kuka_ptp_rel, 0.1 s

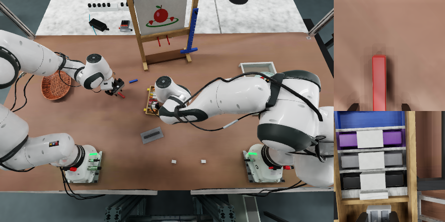R joints 75 33 -13 -109 11 141 64, 281 33 41, 0 -2 -100, -12 -99 2, 23. L joints 13 20 -27 -142 27 159 90, 443 381 15, 0 0 -100, -78 63 0, 45. Camera -58 18 928, 36 1 -93, 0 -100 -1

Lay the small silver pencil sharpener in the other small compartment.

R: PTP_REL {A1 -0.05, A2 0.27, A3 0.07, A4 0.03, A5 0.08, A6 0.25, A7 -0.06}
R: GRIP(0.1)
L: GRIP(44.2)
